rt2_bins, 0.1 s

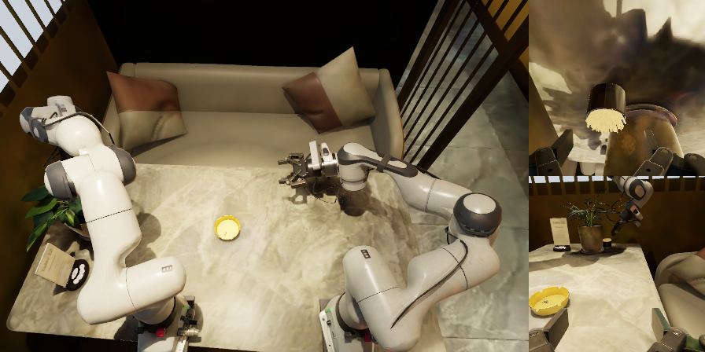R 504 -68 143, -3 97 -23, 100 3 0, 88. L 442 724 89, -64 -9 -76, 13 -99 0, 79. Camera -177 -13 1165, 54 0 -84, 2 -100 1

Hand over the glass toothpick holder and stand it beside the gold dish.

0 128 128 128 128 128 128 0 123 127 122 128 127 128 23
